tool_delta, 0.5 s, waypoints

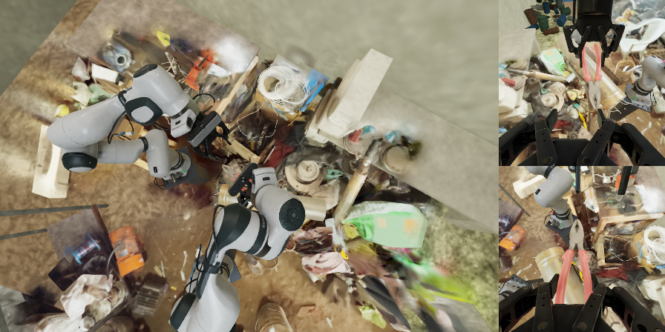R -11 777 38, -30 92 24, 63 1 78, 59. L -103 747 166, 50 73 -46, -67 -1 -75, 72. Camera 1394, 0 99 14, 100 0 0

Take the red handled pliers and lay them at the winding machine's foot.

R513522501498502503460 L532515508502506500499
